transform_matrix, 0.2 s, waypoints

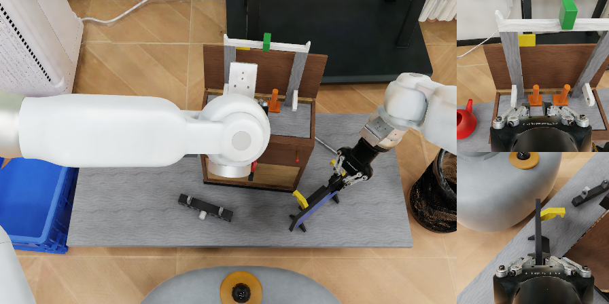R 420 -217 305, -32 39 -87, 77 64 0, 10. L 528 -6 529, 64 -8 -76, -12 -99 0, 21. Camera 84 27 1233, 43 0 -90, 0 -100 0
right matrix: -0.552 0.770 -0.320 0.420 0.666 0.638 0.387 -0.217 0.502 0.001 -0.865 0.305; gripper: 0.010
left matrix: 0.755 -0.121 0.645 0.528 -0.091 -0.993 -0.080 -0.006 0.650 0.002 -0.760 0.529; gripper: 0.021

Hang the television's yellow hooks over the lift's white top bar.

right matrix: -0.550 0.774 -0.315 0.420 0.672 0.634 0.384 -0.217 0.497 -0.001 -0.868 0.305; gripper: 0.000
left matrix: 0.759 -0.123 0.639 0.528 -0.088 -0.992 -0.087 -0.006 0.645 0.010 -0.764 0.531; gripper: 0.022
